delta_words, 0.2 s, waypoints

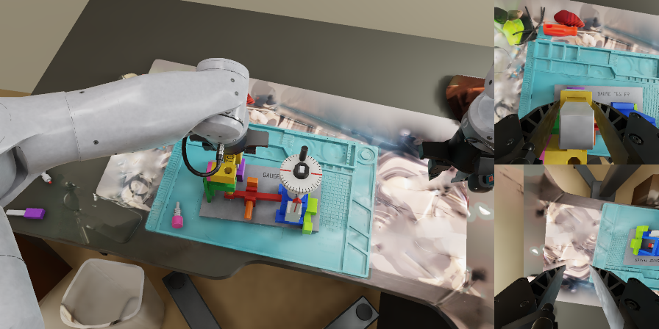R 343 609 304, 0 100 2, -99 0 11, 37. L -29 680 396, 2 97 24, 100 0 -10, 47. Camera 790, 0 88 48, 100 0 0

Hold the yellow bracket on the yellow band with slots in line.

R left 24 up 19 away 6 ccw 1 open 1 L up 18 near 2 tipaway 1 open 1
